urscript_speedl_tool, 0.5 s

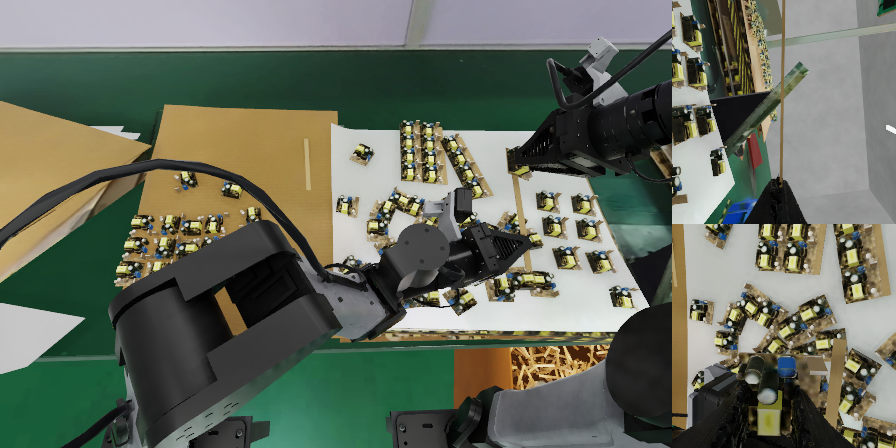R 256 334 288, -39 86 34, 91 42 0, 23. L 265 412 203, 96 -4 28, 1 -99 -16, 2. Camera 523, 1 87 49, 100 -1 0

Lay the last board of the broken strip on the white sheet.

speedl(in_tool([-0.082, 0.103, -0.043, -0.30, -0.08, 0.07]), a=5) # right
rq_move(255) # right
speedl(in_tool([0.050, -0.005, -0.111, 0.08, 0.03, 0.04]), a=5) # left
rq_move(255) # left
